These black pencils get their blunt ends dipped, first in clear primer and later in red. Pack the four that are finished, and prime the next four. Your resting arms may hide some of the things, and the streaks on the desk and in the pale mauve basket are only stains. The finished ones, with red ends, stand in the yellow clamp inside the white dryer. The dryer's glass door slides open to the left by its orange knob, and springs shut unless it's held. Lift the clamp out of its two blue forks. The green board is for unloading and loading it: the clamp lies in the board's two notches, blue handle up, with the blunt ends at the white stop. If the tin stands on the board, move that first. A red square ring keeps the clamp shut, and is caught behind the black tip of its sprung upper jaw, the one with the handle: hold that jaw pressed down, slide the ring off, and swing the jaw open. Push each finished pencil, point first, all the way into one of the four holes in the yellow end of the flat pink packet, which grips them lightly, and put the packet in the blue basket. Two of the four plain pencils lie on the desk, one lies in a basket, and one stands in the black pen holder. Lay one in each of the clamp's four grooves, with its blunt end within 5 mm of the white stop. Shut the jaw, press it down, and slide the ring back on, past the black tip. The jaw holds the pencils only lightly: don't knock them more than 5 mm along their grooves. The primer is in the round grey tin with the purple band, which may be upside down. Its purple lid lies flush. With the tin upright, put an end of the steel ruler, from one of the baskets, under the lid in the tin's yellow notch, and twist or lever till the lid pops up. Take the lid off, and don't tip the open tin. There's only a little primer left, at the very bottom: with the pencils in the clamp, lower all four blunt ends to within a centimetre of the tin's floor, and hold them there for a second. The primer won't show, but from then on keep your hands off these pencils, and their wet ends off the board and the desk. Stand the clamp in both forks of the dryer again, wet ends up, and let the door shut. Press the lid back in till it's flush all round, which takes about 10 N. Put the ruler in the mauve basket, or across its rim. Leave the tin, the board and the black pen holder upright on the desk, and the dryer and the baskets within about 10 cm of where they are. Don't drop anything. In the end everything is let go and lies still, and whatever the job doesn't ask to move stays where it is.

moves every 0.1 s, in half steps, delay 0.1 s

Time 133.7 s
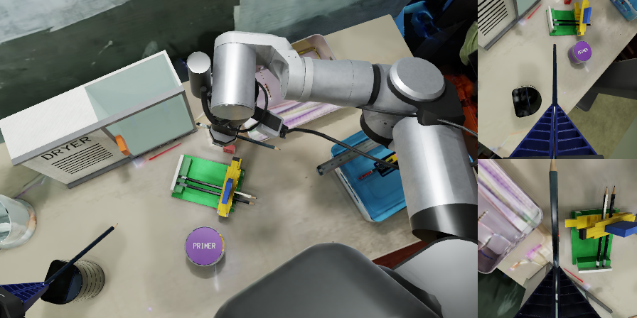C576 R498714318500600500469500405005e567644307 L426674240541586530588472462004e417606159

R502576480499494497496e498528492 L530520533517512489497
R501548487 L518512521511506492497
R490538481500498500496 L522518522511508492497
R474542465 L530528533519512490497
R474544456498498499496 L531530531519510490497
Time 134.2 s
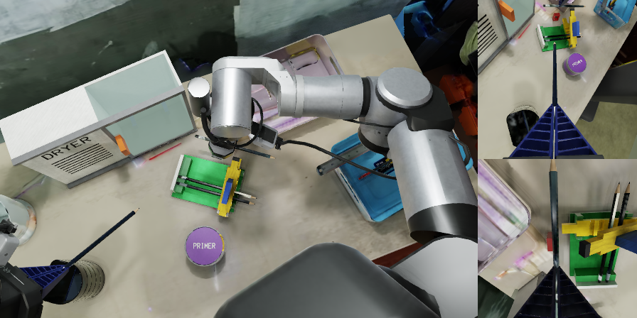C576 R496727314500600501472501404005e565650305 L433679247550578537582471450004e415612161

R480532462 L530534528517508489497
R483524468 L527536529516510491497e490566506
R486520467 L523536524514508492497e492572507
R489514474 L517522523513506493497
R493508484 L507512516509502496497
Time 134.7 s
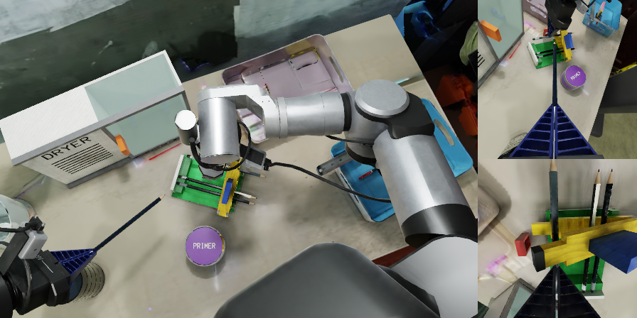C576 R491734304500600500473500404005e560654303 L440688253560568542574472439004e412624163

R494508485 L501502507
R494508483 L496498503
R495508481 L498496504e501522498
R497506485 L498496504e501526498
R498506487 L498494504
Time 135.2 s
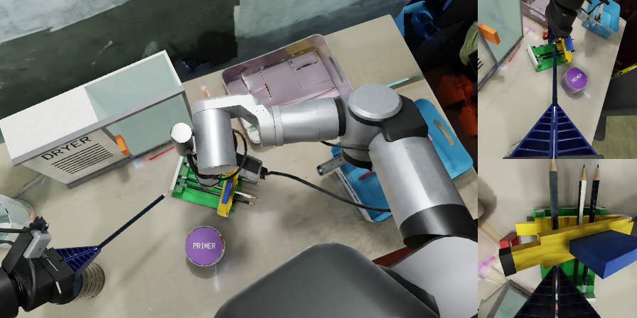C576 R489736300500600500473500404005e558656301 L441690254561566544574473438004e412629163

R497504489 L498494504
R497504489 L498496504
R497504489 L498496504
R499504490 L498496504e502522501
R500502496 L498496504e502522501
